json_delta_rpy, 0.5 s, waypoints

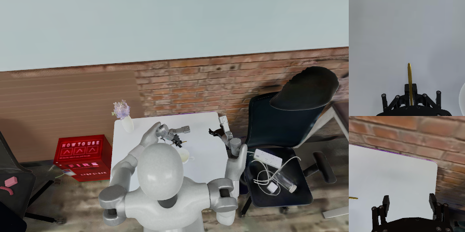R 469 -332 187, 80 20 -56, 27 -96 5, 71. L 478 -101 12, 7 -50 -87, -99 -14 0, 5. Camera -185 -23 1389, 54 -3 -84, -9 -100 -2

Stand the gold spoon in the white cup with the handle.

{"left": {"position": {"x": 0.9, "y": 0.3, "z": 34.9}, "rotation": {"roll": 0.0, "pitch": -0.2, "yaw": -0.2}, "grip": 0.00}}
